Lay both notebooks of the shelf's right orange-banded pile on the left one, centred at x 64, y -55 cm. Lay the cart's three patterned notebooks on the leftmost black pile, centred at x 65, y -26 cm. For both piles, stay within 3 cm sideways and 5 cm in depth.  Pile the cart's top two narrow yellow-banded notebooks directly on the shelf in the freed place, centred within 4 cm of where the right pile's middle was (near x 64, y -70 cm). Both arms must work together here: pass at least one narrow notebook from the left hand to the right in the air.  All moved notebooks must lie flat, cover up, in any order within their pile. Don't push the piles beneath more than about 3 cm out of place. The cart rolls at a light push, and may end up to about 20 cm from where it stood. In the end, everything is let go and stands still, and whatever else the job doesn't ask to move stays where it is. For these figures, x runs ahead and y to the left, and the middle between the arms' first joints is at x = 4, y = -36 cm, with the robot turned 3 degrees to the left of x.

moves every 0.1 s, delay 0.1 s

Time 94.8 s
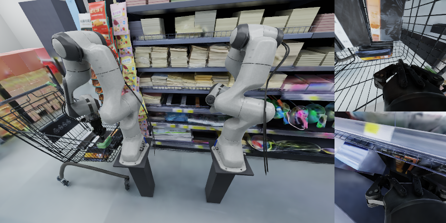C536 R618664501546554570412535531058e606521412 L367676407519592465593472476001e407515402

R499505497498504512500
R498506497497502510500
R497507497496502509500
R498506497496501507500
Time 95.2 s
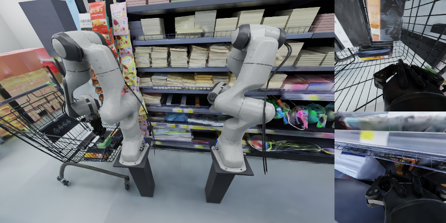C536 R618666501544559568410528533059e608522412 L367676407519592465593472476001e407515402

R498505497496500505500
R498504497495500504500
R498504496495499503500
R500505495494499503500
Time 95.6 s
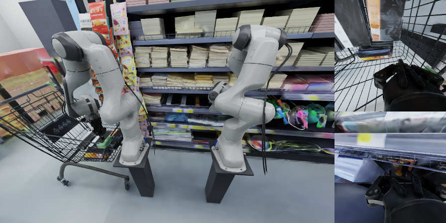C536 R618667502541562566409525533059e609523412 L367676407519592465593472476001e407515402

R501503495495499501500
R502501495496499500500
R502500495496499500500
R501499494496499500500
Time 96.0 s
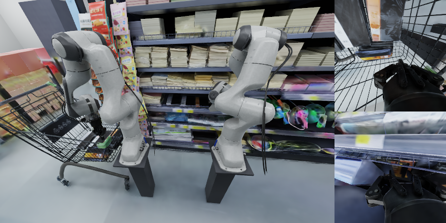C536 R618668502540564565409524532059e610523413 L367676407519592465593472476001e407515402

R501499494497499500500
R502498495
R502498495
R502498495
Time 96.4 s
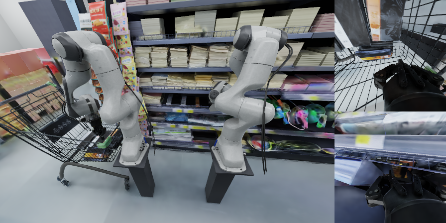C536 R618668502539565565408525531059e610523412 L367676407519592465593472476001e407515402

R501498495
R500498496
R499498497
R499498497
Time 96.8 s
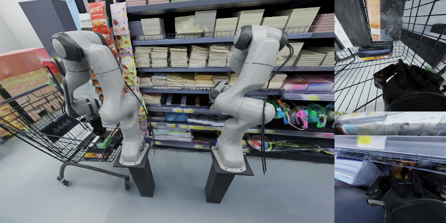C536 R618668501540566564408525531059e610523412 L367676407519592465593472476001e407515402

R499498498
R499498499
R499498500
R500498501
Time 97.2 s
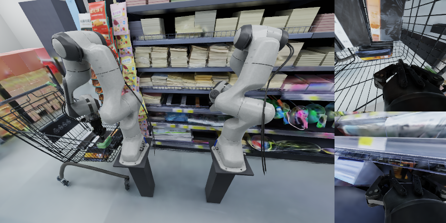C536 R618668500540566564408525531059e610522412 L367676407519592465593472476001e407515402

R500498502
R500498503
R500498503
R500499502
hold
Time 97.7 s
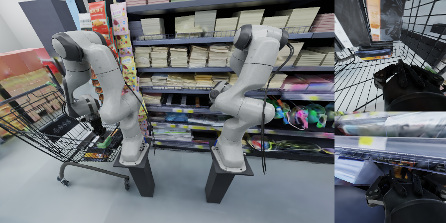C536 R618668500540566564408526531059e610522411 L367676407519592465593472476001e407515402

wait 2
R499501502500501499500
R499501502
R499502502
R499503502
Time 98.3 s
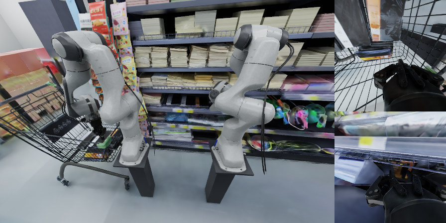C536 R618668500540566564409525532059e610522411 L367676407519592465593472476001e407515402

R499503502
R499504502
R499504502
R498504502
R498505501
R498505501
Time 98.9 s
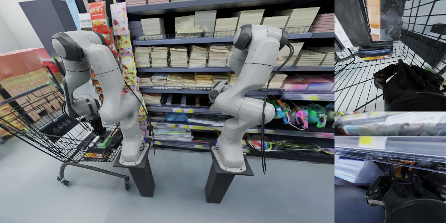C536 R618668500541565564409526532059e610522412 L367676407519592465593472476001e407515402

R499504501
R500503501
R501502501
hold
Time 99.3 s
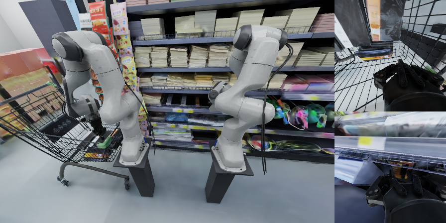C536 R617668500541565564409526532059e610523412 L367676407519592465593472476001e407515402

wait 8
R502502500
R503502500
R505502499
R505502499
R506502498
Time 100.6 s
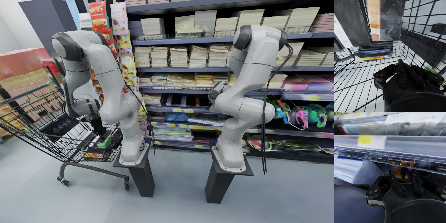C536 R618668501541565564409527532059e610523412 L367676407519592465593472476001e407515402

R507502498
R507502498
R507502498
R507500497500500499500
R507499497
R507497497501500498500
R506496497502500498500
R506493497503499496500
R506491498503498494500
R506489497504497492500
R506487498504496491500
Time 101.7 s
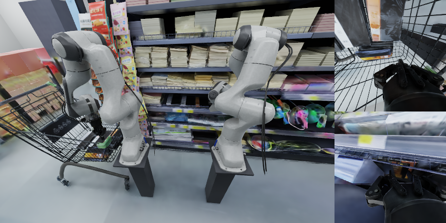C536 R618668501542563565409529531059e609523413 L367676407519592465593472476001e407515402

R506485497504496491500
R506484497504496491500
R506482497504496491500
R506481497505495491500
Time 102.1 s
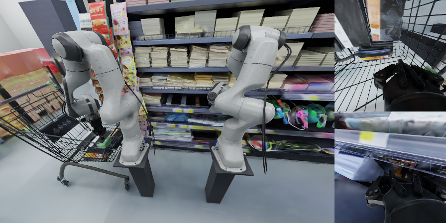C536 R618667501544560567411534529059e609523413 L367676407519592465593472476001e407515402

R506479497505495490500
R506478497505495490500
R506479497505497492500
R507480497504498494500
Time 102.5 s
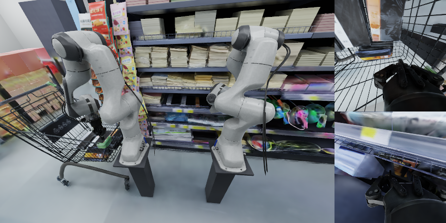C536 R618666501546556569412539527059e608523413 L367676407519592465593472476001e407515402

R507481497504498496500
R507481497504498496500
R507481497504498496500
R507481497504499497500
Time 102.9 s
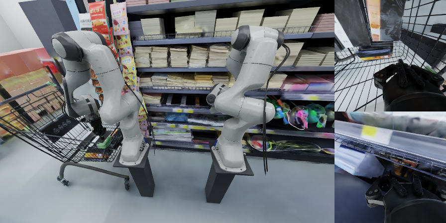C536 R618666502546555570412541526059e607522413 L367676407519592465593472476001e407515402

R507483497503499497500
R507486497503500498500
R507490497
R506495497
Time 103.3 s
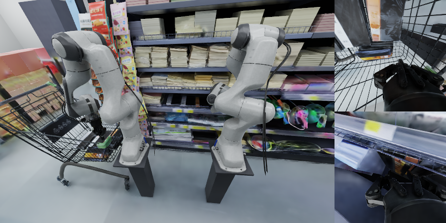C536 R618661501546552572413543525059e605521411 L367676407519592465593472476001e407515402

R505499498
R504503499
R504505499
R503505499
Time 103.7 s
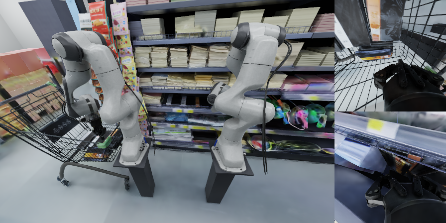C536 R619660501546551572413543525059e604520409 L367676407519592465593472476001e407515402

R503505499
R503505499
R503505499
R503505499
R503505499
R503505499
R502504500499500498500
R501502500499498495500
R499501501498496491500
R498500501497495489500
R497500501497494488492
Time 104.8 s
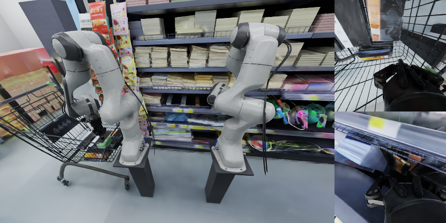C536 R619659501547548574415547524059e604520410 L367676407519592465593472476001e407515402

R496501501497494488492
R496501501496495488490
R498502501496495487500
R497503501496495487493
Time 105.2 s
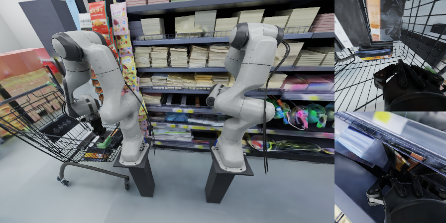C536 R617658501548543576420557519048e603520410 L367676407519592465593472476001e407515402

R497504501495495487500
R496506500495495487493
R491508501494494488500
R484509503494493489494
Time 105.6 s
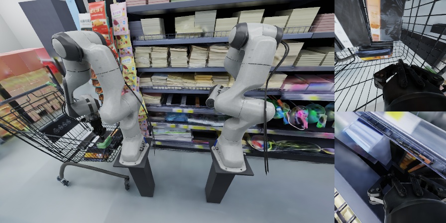C536 R620655500552537577428568515040e602520410 L367676407519592465593472476001e407515402

R481510504494493489500
R481511505495493489493
R482512504495494489500
R482512505495494489494
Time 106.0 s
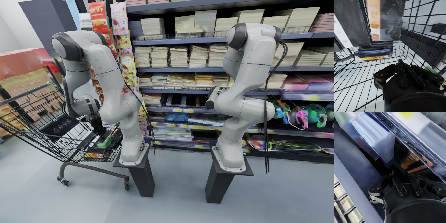C536 R620654500553533578436576510033e601520411 L367676407519592465593472476001e407515402

R481513505494494489500
R482513506495495492494
R483513505495496495500
R484513505496497498500
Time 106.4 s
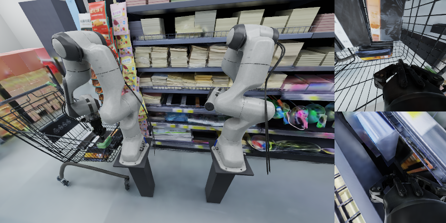C536 R619654500553530580443582507026e601521413 L367676407519592465593472476001e407515402

R485514505496497499500
R485514504496498500500
R485514505496498500500
R487513505497498501500
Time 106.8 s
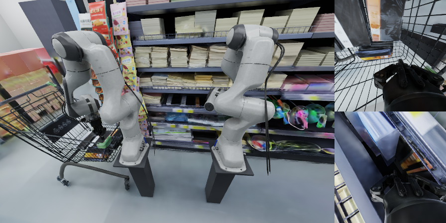C536 R616655500552530580445583504026e601522414 L367676407519592465593472476001e407515402

R492511505
R497508504
R500505503
R501502501
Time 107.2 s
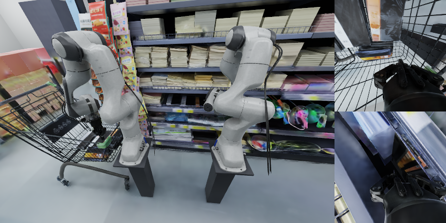C536 R615658502551532580444583503026e601523416 L367676407519592465593472476001e407515402

hold
R501499499
R501499498
R501499499
R501499499
R501499499
R501499499
R501499499
R501499499
R501499499
hold
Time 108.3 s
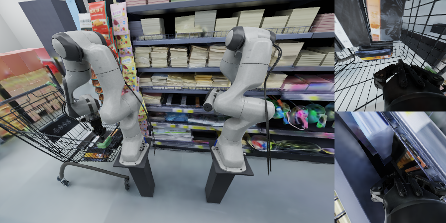C536 R615658502551532580444583503026e601523416 L367676407519592465593472476001e407515402

R501498499
R500498499
R500498499
hold
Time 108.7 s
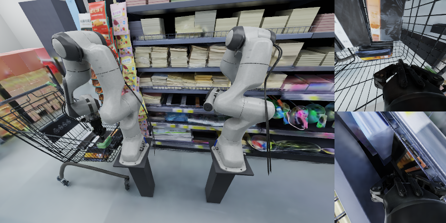C536 R615658502551532580444582503026e601523416 L367676407519592465593472476001e407515402

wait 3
R498498496
R496497494
R494495492501501502500
R492494491501501503500
R491494490503504510509
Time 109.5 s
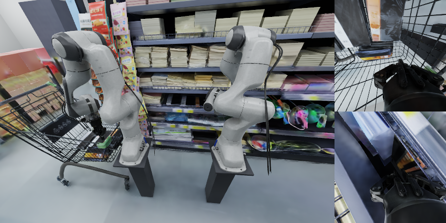C536 R614657499552533579443582503027e600522414 L367676407519592465593472476001e407515402

R491495490505506518509
R494496492505508523515
R497496495506509525508
R500499498506511525516
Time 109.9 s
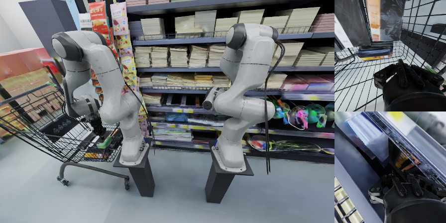C536 R613657497550541576428568510045e599519410 L367676407519592465593472476001e407515402

R501502501506512525510
R501507504505512526518
R501510508505513526510
R502513512505513526515
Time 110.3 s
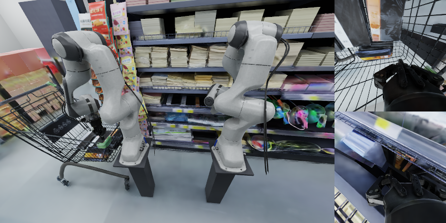C536 R613659496548549573417552520064e600518407 L367676407519592465593472476001e407515402

R502515514505514525507
R501518515503512522510
R500521515502510519500
R499520513501507514500
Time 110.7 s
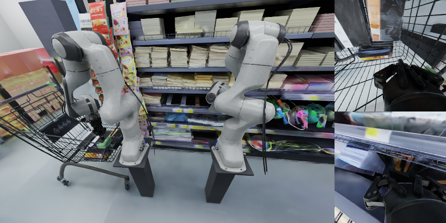C536 R615661498545557569411532532074e603518408 L367676407519592465593472476001e407515402

R498521512500504510500
R498520511499502507500
R497517510499502506500
R498515509499501505500
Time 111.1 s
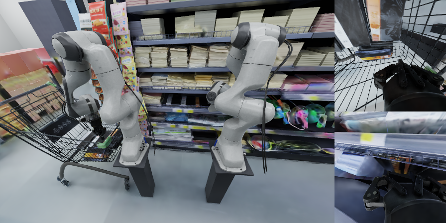C536 R615664499544560567410528534074e605520410 L367676407519592465593472476001e407515402

R498515509499501504500
R499515508499501503500
R499515508
R500516507498500502500
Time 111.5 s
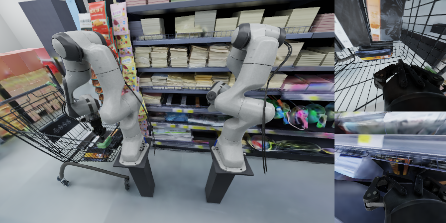C536 R615665500543561567410526534074e606521411 L367676407519592465593472476001e407515402

R500516507
R501514507
R501513507
R501511506
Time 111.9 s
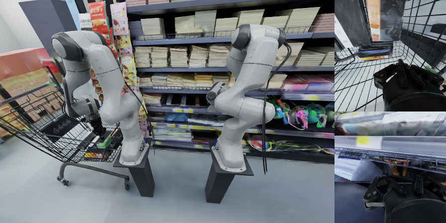C536 R614667500542562566409526534074e607522412 L367676407519592465593472476001e407515402

R501510506
R501510506
R502510506
R501509505
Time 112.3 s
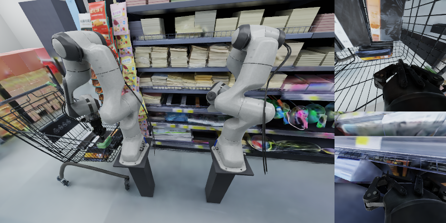C536 R615668501542562566409526534074e608523413 L367676407519592465593472476001e407515402

R501507504
R500504503
R499501502
hold
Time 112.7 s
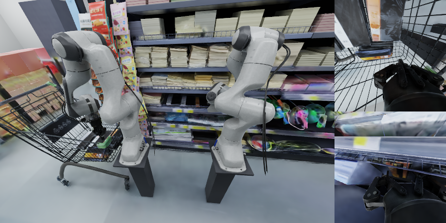C536 R615669502542563566409525534074e609524414 L367676407519592465593472476001e407515402

hold
hold
R500501499
R502501498
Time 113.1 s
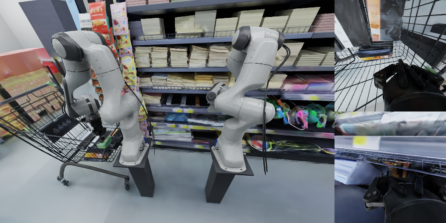C536 R615669502542563566409526533074e609524414 L367676407519592465593472476001e407515402

R503501498
R504502498
R506501498
R507501498501501499500
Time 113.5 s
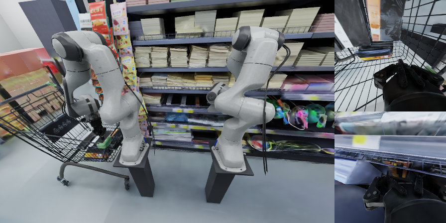C536 R615669502541562566409526532074e609524414 L367676407519592465593472476001e407515402

R508501498
R509501499500500498500
R510501499
R511500499500501497500
